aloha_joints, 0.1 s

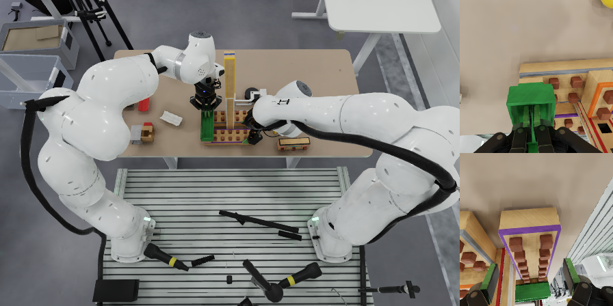R joints 55 -8 -13 -150 55 153 84, 343 -54 52, -1 52 -85, -100 -1 0, 80. L joints -32 11 -1 -114 -8 112 -29, 427 102 73, -26 0 -97, 2 -100 -1, 3. Camera -192 -1 1043, 41 1 -91, 0 -100 -1
[-0.552, 0.198, -0.024, -1.994, -0.145, 1.953, -0.514, 0.03, 0.954, -0.139, -0.230, -2.621, 0.965, 2.674, 1.461, 0.98]

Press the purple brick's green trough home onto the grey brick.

[-0.553, 0.211, -0.024, -1.995, -0.146, 1.965, -0.513, 0.03, 0.954, -0.139, -0.230, -2.621, 0.965, 2.674, 1.461, 0.97]
